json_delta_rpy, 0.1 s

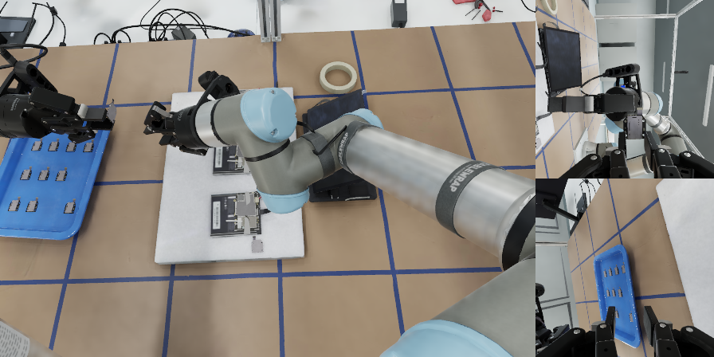R 558 229 201, 29 77 -58, -20 -54 -82, 34. L 531 287 299, -10 -100 0, 0 0 100, 24. Camera 188 -11 778, 42 4 -91, -2 -100 -5

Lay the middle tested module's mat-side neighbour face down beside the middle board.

{"right": {"position": {"x": -0.1, "y": 1.4, "z": 13.3}, "rotation": {"roll": 4.1, "pitch": -1.1, "yaw": 1.3}}, "left": {"grip": 0.00}}
